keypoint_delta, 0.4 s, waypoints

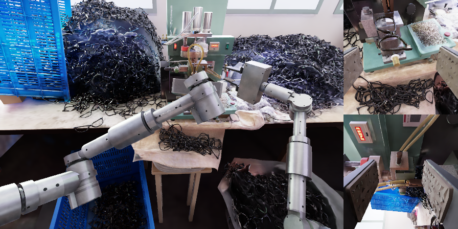R 254 270 698, -56 1 83, 1 100 0, 44. L 102 302 577, 16 53 83, 98 0 -20, 75. Base. Camera 544, 0 58 82, 100 -1 0

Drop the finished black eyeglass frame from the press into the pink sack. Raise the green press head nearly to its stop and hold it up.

R483502523501505499500496499 L504512517489499505499500497 B500500498
